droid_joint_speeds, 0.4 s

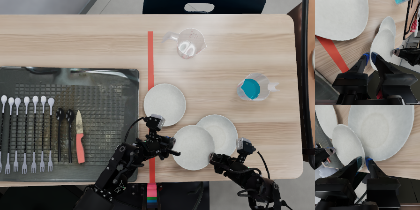R joints -21 36 0 87 71 0 -51, 190 -205 56, 30 42 -85, -26 -82 -50, 7. L joints -11 -7 38 70 -52 3 47, 238 -71 55, 15 -66 -73, -21 -75 63, 5. Camera 295 11 857, 7 -4 -100, 1 -100 4

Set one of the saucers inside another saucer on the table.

[0.86, 0.15, -0.05, -1.24, -0.07, 0.97, -0.44, 1.00, -0.13, 0.60, 0.06, -0.64, 0.15, 0.25, -0.52, 1.00]
